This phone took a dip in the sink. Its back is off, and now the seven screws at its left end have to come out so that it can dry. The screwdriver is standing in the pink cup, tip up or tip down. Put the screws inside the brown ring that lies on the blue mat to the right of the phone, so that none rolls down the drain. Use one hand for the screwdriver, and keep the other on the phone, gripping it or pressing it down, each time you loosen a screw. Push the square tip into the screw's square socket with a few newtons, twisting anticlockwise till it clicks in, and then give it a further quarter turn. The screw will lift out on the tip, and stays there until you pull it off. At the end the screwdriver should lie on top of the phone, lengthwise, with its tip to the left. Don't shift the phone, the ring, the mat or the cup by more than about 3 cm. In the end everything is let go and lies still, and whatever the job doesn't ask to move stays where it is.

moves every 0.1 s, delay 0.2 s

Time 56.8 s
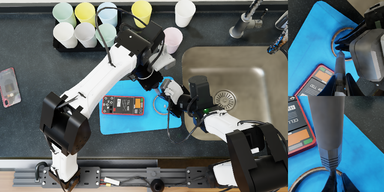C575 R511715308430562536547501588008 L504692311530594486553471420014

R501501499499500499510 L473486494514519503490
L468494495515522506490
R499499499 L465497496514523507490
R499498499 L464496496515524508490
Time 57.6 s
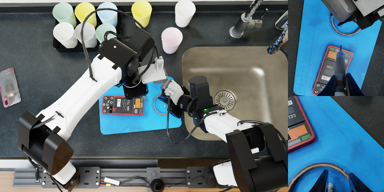C575 R512716307432564536548501588025 L494686305522597493522488403014

R489492498 L462497497512525510490
R481488495 L461497496512525510490
R469488491 L461499498510524510490
R464491491 L461501499509523510490
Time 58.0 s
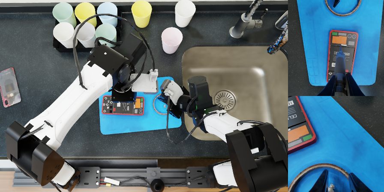C575 R512716307432564536547501588025 L485686303514599498497498400014

R472496495500504500500 L469501502507518508490
R475498497500506500500 L470503505505516507490
R477500498500506500500 L471505508504513506490
R476502497499505499500 L471506508503512505490
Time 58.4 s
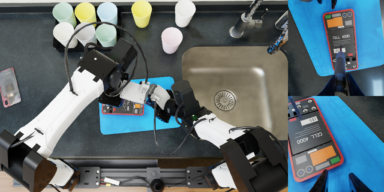C575 R499713302429563533543501590025 L476687302506600501471503404014

R485505499498506499500 L478504507503509504490
R489508501499506499500 L483505506503506503490
R491511501500505499500 L486507506502503503490
R492513499499504498500 L485508505501500503490
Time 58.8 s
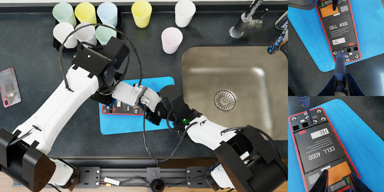C575 R491713300429562534544500590025 L471689303503600500460501408014

R496511500499504498500 L487507505501499503490
R498510501499503499500 L487509505501499503490
R500510502500503499500 L487511505500499503490
R500512501 L487512504499498504490
